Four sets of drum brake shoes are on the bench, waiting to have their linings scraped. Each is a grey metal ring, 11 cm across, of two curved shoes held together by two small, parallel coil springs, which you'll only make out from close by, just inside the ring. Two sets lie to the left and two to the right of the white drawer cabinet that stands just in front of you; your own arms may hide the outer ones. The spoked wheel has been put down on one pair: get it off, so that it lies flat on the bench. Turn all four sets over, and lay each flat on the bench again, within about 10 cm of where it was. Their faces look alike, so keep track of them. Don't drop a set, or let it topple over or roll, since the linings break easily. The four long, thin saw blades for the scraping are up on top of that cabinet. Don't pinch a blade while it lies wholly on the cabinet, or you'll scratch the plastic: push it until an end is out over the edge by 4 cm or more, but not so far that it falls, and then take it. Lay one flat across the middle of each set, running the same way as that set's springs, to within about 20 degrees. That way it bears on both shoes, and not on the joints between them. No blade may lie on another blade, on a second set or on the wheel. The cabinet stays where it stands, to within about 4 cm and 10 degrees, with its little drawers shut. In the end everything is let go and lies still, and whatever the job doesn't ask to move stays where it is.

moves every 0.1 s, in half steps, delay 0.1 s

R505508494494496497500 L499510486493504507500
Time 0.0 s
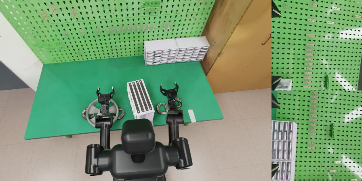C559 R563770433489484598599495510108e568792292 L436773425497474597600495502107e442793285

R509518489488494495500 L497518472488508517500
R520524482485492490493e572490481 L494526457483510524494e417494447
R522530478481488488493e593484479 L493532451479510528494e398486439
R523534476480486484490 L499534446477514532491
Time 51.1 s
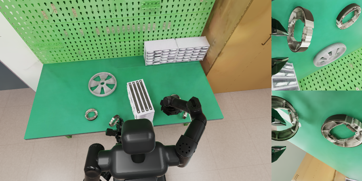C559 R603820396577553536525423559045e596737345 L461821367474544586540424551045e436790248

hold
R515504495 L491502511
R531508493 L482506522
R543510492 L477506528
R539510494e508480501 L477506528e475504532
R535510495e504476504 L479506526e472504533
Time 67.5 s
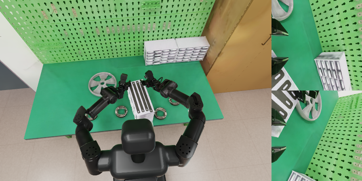C559 R512787450445548568574490567046e593732348 L477787446516550585597509477045e415750333

R509514473
R509514473
R509514473
R509514473
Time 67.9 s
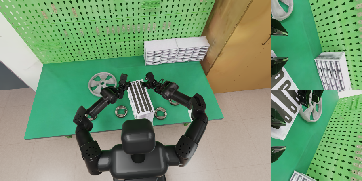C559 R513787446445548568574490567046e597732346 L477787446516550585597509477045e415750333

R509514473
R509514473
R509514473
R509514471
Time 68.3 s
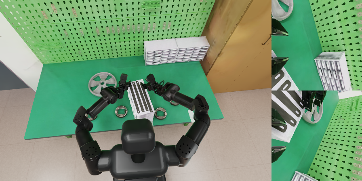C559 R514787442445548568574490567046e600731344 L477787446516550585597509477045e415750333

R509514471
R509514473
R509514473
R507492475
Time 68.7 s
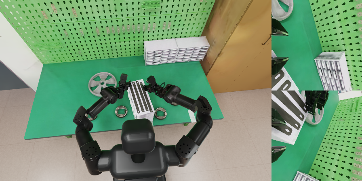C559 R516787437445548568574490567046e604731341 L477787446516550585597509477045e415750333

R506472477
R508472459498506500500e531498475
R512478441500512502500e540508466
R508494437498508504500
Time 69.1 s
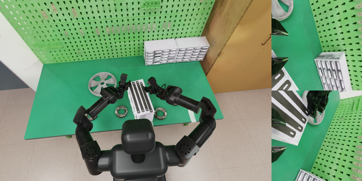C559 R518784430448550569576490564046e608730338 L477787446516550585597509477045e415750333

R508498439498508504500
R511496435498510504500
R511498429498508504500
R513498427498510502500
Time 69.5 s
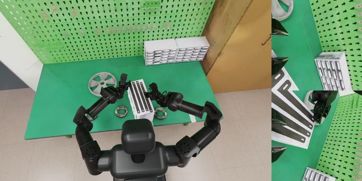C559 R520783417452550572580492559046e615730331 L477787446516550585597509477045e415750333

R514500425498510502500
R511502427498508504500
R513502427498508504500
R514504425498508502500
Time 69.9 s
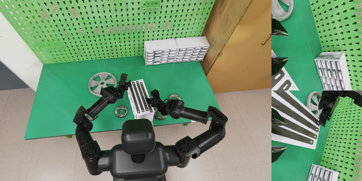C559 R524783403457550575585494553046e621730324 L477787446516550585597509477045e415750333

R513502427498508502500
R513502427498508502500
R513502427498508502500e520510458
R513504427496508504500e518510458
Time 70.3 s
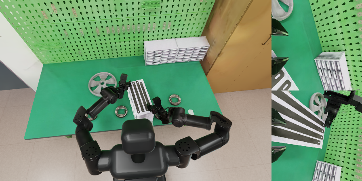C559 R527783389461550578588495547046e625731317 L477787446516550585597509477045e415750333

R513506435498510504500
R512504445500512504500
R509508453498510504500
R506506462498508502500
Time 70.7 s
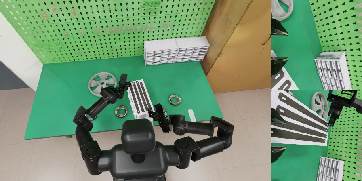C559 R530783377466549580591497540046e628732311 L477787446516550585597509477045e415750333

R505504470498508502500
R502502480
R502504484498504502500
R504502484500506502500
